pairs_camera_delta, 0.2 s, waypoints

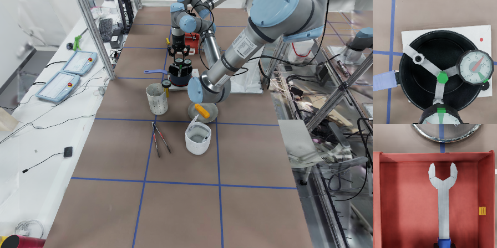R -29 -745 1616, 0 57 82, -9 82 -57, 15. L -47 -418 1254, 0 66 75, 100 -3 2, 56. Camera 1017, 0 -57 -82

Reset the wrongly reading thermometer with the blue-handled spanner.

R: position x=+0 y=+0 z=+0 grip=-15 | L: position x=+0 y=-29 z=-32 rotation rx=+0.1 ry=+0.1 rz=+0.1 grip=-39
